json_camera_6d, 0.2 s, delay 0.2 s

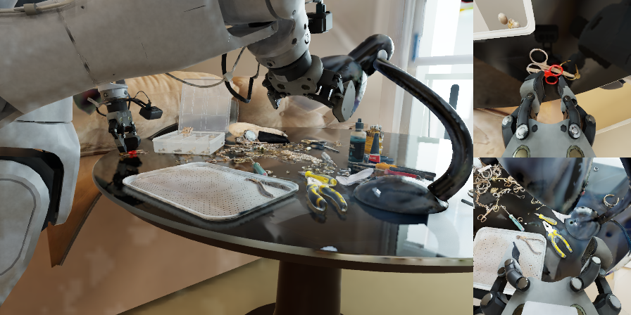R 129 -81 546, 45 44 78, 82 14 -55, 121. L -326 -24 969, 18 97 16, -27 20 -94, 24. Camera 198, 1 -98 -21
{"right": {"position": [0.129, -0.081, 0.546], "rotation": [0.353, -0.888, 0.295, 0.820, 0.142, -0.554], "gripper": 0.121}, "left": {"position": [-0.326, -0.024, 0.969], "rotation": [0.945, -0.124, -0.303, -0.275, 0.203, -0.940], "gripper": 0.024}}

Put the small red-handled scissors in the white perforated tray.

{"right": {"position": [0.129, -0.081, 0.546], "rotation": [0.353, -0.888, 0.295, 0.820, 0.142, -0.554], "gripper": 0.121}, "left": {"position": [-0.328, -0.033, 0.967], "rotation": [0.945, -0.124, -0.303, -0.275, 0.203, -0.940], "gripper": 0.013}}
